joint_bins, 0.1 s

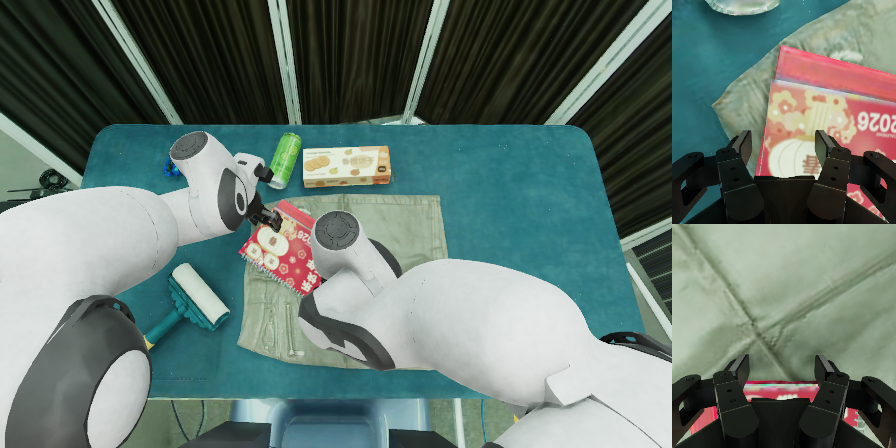R joints 11 23 17 -135 -16 156 118, 439 2 21, 0 0 -100, -85 53 0, 60. L joints 1 29 -5 -120 -19 146 -12, 565 182 29, -5 -22 -97, -34 -91 22, 56. Camera 250 -5 867, 36 1 -93, 4 -100 0

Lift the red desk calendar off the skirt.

128 128 128 128 128 128 128 179 127 128 128 127 128 129 127 168
